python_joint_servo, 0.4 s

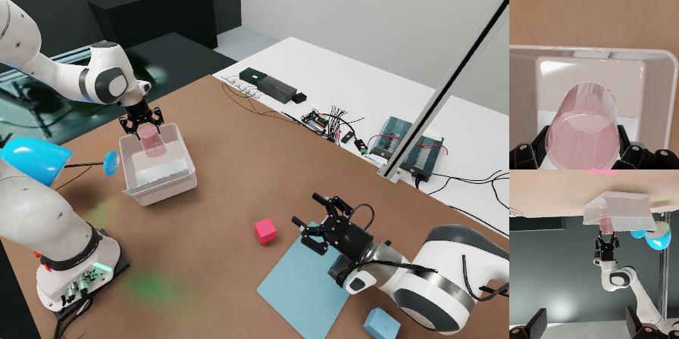R joints -14 72 74 -102 86 157 18, 461 119 255, -3 100 3, -100 -3 2, 88. L joints 16 -5 16 -149 2 144 -40, 369 765 148, 0 1 -100, 95 -31 -1, 72. Camera 155 -2 772, 46 43 -77, 69 -72 0
right.servo_j([-0.250, 1.265, 1.291, -1.779, 1.506, 2.747, 0.323])
right.gripper.move(0.088)
left.servo_j([0.286, -0.093, 0.285, -2.606, 0.028, 2.517, -0.698])
left.gripper.move(0.072)

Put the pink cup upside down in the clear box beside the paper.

left.servo_j([0.293, 0.022, 0.298, -2.567, -0.029, 2.575, -0.625])
left.gripper.move(0.032)
